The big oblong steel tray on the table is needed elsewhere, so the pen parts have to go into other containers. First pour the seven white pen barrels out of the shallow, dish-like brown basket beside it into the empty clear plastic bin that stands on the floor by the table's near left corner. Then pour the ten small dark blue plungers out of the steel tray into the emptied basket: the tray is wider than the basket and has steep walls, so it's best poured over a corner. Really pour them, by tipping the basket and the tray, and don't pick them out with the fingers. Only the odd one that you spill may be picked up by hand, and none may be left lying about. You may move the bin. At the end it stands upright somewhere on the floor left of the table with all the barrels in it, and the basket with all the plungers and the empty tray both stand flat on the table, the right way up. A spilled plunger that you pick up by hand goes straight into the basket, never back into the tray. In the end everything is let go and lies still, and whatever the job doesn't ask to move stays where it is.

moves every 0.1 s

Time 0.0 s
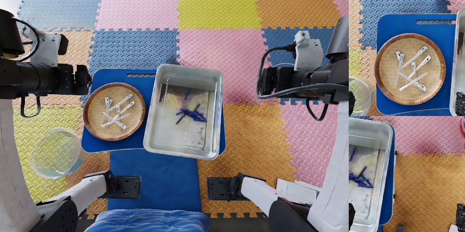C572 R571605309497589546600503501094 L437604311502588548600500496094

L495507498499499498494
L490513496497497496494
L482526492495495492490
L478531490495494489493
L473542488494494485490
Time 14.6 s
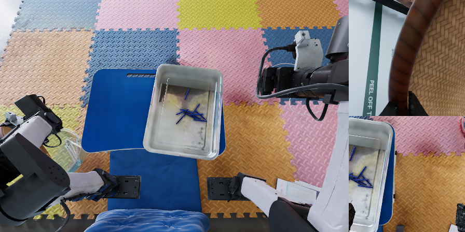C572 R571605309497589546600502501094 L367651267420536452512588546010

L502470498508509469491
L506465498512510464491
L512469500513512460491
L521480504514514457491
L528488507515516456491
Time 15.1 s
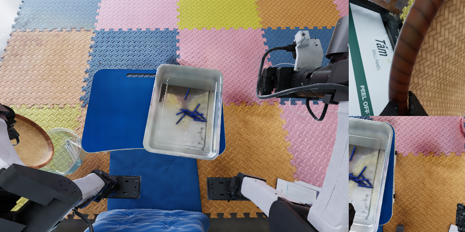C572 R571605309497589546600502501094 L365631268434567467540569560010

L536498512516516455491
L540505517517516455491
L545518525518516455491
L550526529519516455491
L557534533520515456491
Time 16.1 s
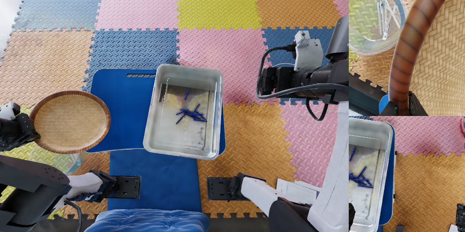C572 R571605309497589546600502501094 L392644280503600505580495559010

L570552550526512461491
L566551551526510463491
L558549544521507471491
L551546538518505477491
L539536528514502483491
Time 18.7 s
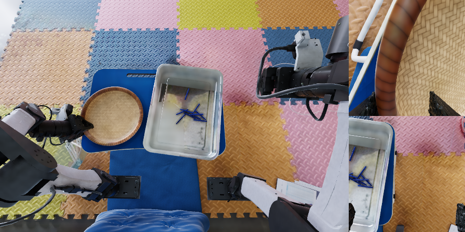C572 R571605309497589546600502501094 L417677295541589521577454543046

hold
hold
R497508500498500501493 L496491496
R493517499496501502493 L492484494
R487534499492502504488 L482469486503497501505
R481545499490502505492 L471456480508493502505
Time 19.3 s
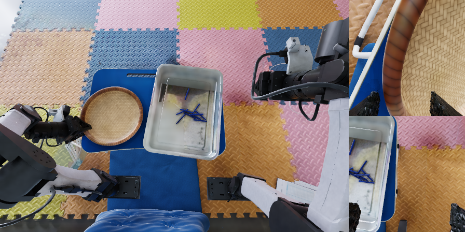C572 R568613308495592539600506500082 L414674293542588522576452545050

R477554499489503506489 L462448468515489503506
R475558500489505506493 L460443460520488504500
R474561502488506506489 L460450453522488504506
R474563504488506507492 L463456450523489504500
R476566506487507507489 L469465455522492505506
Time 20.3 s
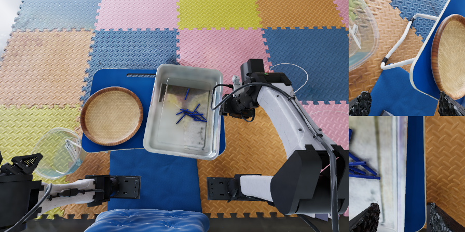C572 R552662307483598504598518488047 L388654263522572565565439545064

R489516502497502505500 L500489501503501500500
R491509498498501504500 L500491501
R493505496497501503500 L499491500
R493504494497500503500 L499492500
R494504493496500502500 L499493500
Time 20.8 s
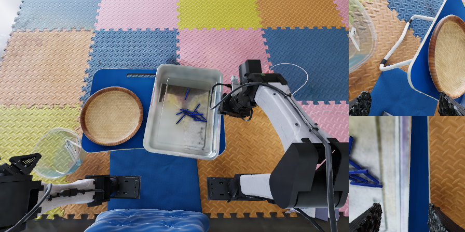C572 R551664309481598505597520487045 L388653263522571566566439544064

R494504493496500502500 L501496500
R495504493496500502500
R497504493497500501500
R498502494
R499501496
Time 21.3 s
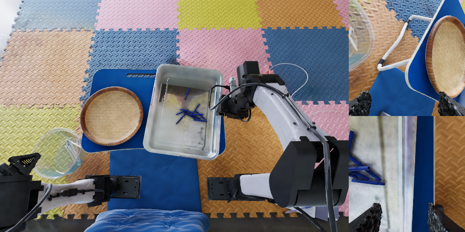C572 R550665307479598503597521487045 L388652263523571567565438544064

hold
hold
hold
hold
hold
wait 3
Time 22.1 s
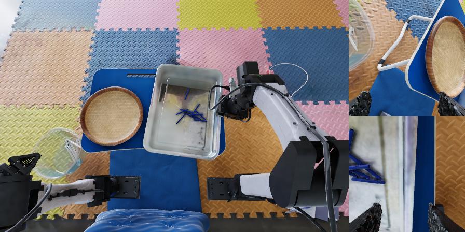C572 R550665307479598502597521487045 L388652263523571567565438544064

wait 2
R499506501
R497512501
R494522502
R493530506
R493531510503500500492
R494527512504501500492
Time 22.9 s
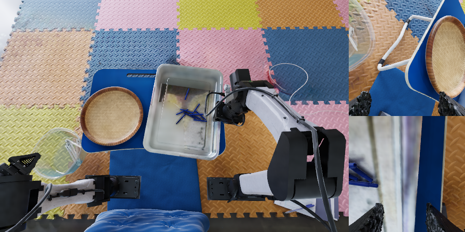C572 R548674304479598497597520486039 L388652263523571567565438544064

R495518514505501501489
R496513514506501501492
R498507513505501501486
R498505510504500500489
R498503509503500500494
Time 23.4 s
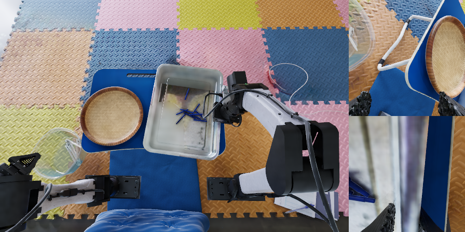C572 R547677305479598499597520486020 L388652263523571567565438544064

R498503508503500500500
R499502507
R500502508
R500502506502500500480
R500502504502500500480
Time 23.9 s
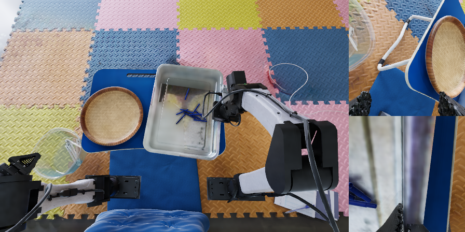C572 R547678307479598501597521487004 L388652263523571567565438544064

R500500503501500500494
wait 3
R499490502501500500498
R499480503502500500498
R496461509508499499498
R493441515513497498498
R487427524520495497498
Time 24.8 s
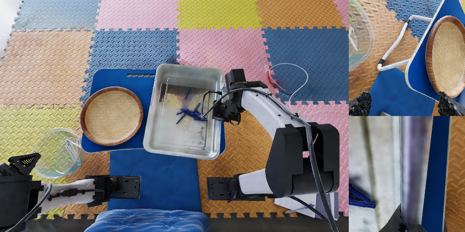C572 R547674307484599502598516488003 L388652263523571567565438544064

R480419533527492499498
R475424537529491502498
R475431535528492503498
R480444529523493503498
R484450526521495504498
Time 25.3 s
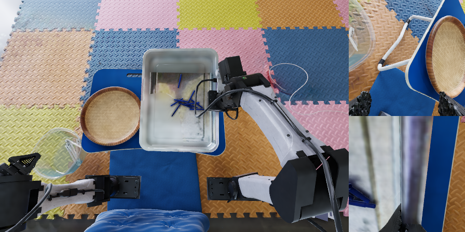C572 R541659314488597519599512501003 L388652263523571567565438544064

R488455523518496505498
R490457522518497505498
R489457522517497506498
R489457522517497506498
R489457522517497507498
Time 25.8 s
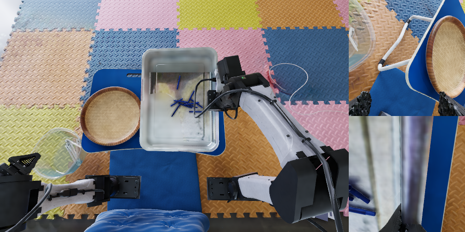C572 R541659315489597520599511502003 L388652263523571567565438544064

R489458521517497506498
R489462519515498506498
R491472514512498505498
R493486509507499504498
R495497505503499503498
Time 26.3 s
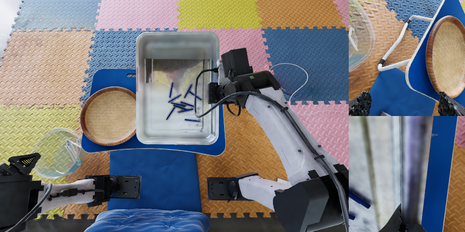C572 R539648319485593533599514506003 L388652263523571567565438544064

R497501502
R498501502
R498502502
R499502501
R500503500
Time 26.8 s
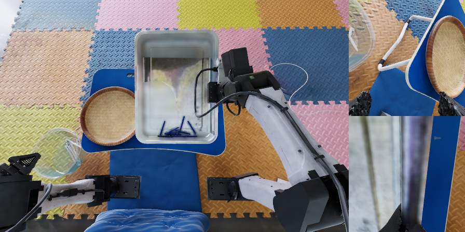C572 R538648320483592534599515507003 L388652263523571567565438544064

R500503499
R501503498
R501503498
R501503498
R501503498
R498498503501499499498
R496493507504498497498
R489480515509496494498
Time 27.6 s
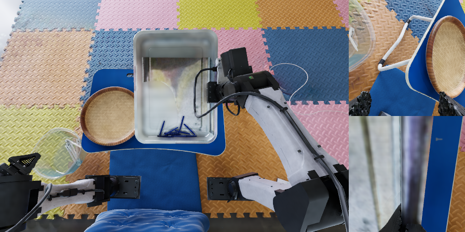C572 R537647320483592535598515508003 L388652263523571567565438544064

R484467523514494490498
R480452530517494486498
R480444533518495483498
R479447530516497478498
R481453524513498474498
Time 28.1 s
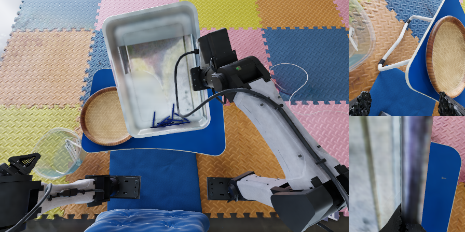C572 R523628329487584552597501524003 L388652263523571567565438544064

R479459519510500470498
R479460517510501468498
R473459519513501468498
R469457520516501469498
R465457521521501474498
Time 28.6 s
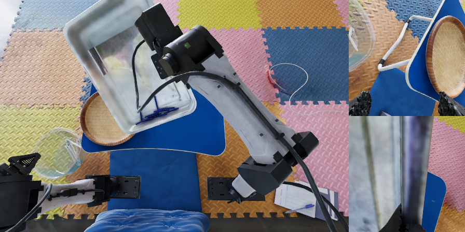C572 R500612335500578562589472535003 L388652263523571567565438544064

R462458521526500478498
R464461518529499483498
R464460518531499486498
R459460521533499491498
R453456526535500496498
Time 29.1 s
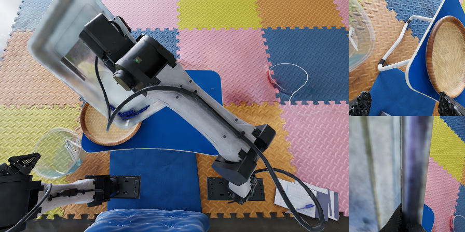C572 R478605335497563578576451542003 L388652263523571567565438544064

R451456527536501500498
R452456525536502503498
R464457518534504505498
R475460511531506507498
R487465504528508507498
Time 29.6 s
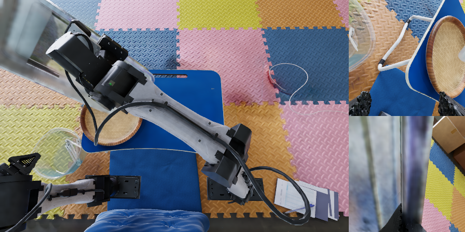C572 R458600337484541590570440540003 L388652263523571567565438544064

R495461498527509508498
R504452491527509511498
R511439485528510515498
R520429478529510519498
R525430473528509521498
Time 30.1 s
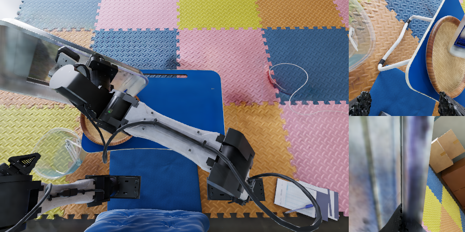C572 R449605330476524594561428534003 L388652263523571567565438544064

R528435471527509522498
R531437472526509523498
R533438472525508525498
R536439471525506526498
R539442470525504527498
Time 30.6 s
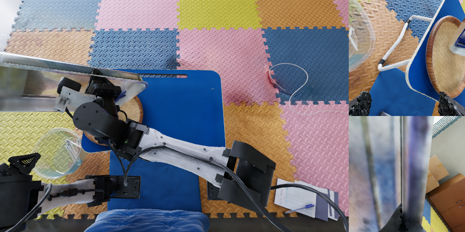C572 R450604317466503594559423524003 L388652263523571567565438544064

R541445468525502528498
R541451471523501528498
R540455474521499527498
R535459481516500525498
R532462487511501522498
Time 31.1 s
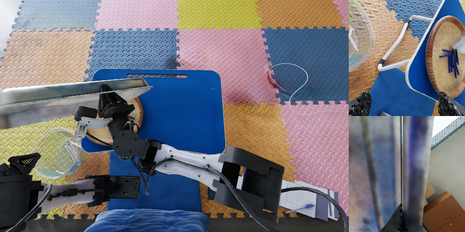C572 R456606308458483589561422514003 L388652263523571567565438544064

R528460492507503522498
R526459495505503521498
R524460497504504521498
R523462498503504520498
R523464498503504519498
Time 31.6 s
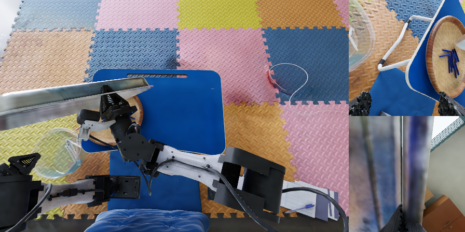C572 R457604307458479588563423512003 L388652263523571567565438544064

R522466498502504518498
R521469499502504517498
R517475500501504515498
R512485501500503511498
R506494501499502507498
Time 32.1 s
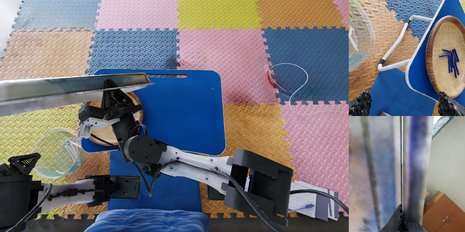C572 R462595306464471589573432507003 L388652263523571567565438544064

R501500501499500503498
R498501500
R497502500
R496501500
R496502500
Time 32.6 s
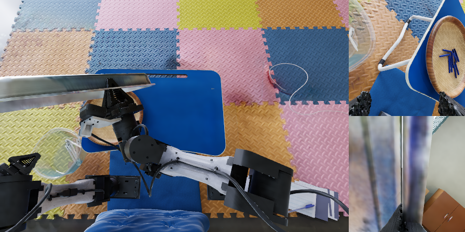C572 R463595306466471589575434507003 L388652263523571567565438544064

R496502500
R497502500
R497501500
R497501500
R497501500
R501507505494501498498
R504513511488502498498
R518514519479505499498
R532510526473509502498
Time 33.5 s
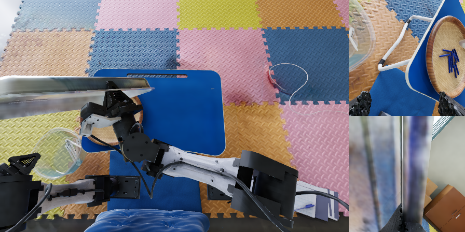C572 R462600307462483591573433517003 L388652263523571567565438544064

R549503530468514506498
R560500534466518510498
R565505531465520510498
R566514526464519509498
R563526519463517506498
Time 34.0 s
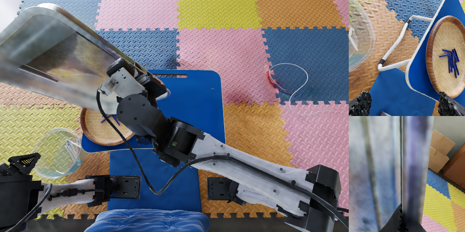C572 R481596318476515596584454528003 L388652263523571567565438544064

R560535513462515504498
R557541507462513503498
R556542502462512503498
R556543497463511504498
R556543494463511505498
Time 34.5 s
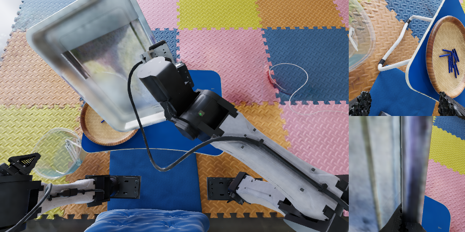C572 R499609323485556582591476533003 L388652263523571567565438544064

R554547489464510506498
R552549484463509506498
R550553478463507506498
R550559473462506506498
R549566468460504505498
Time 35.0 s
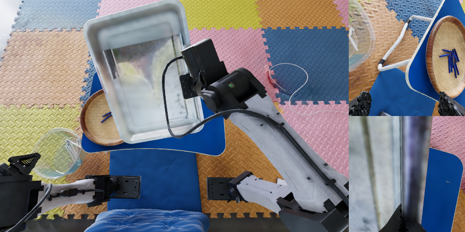C572 R519625322486582555597500525003 L388652263523571567565438544064

R549574462457502505498
R547577458455501506498
R543580456453499507498
R539586456452498508498
R536590453452497509498
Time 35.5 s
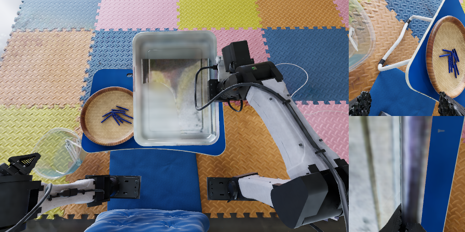C572 R539648319482596523598518505003 L388652263523571567565438544064

R527587450458495508498
R517580449465494508498
R507565450472492507498
R502554453476492507498
R499542453478491506498
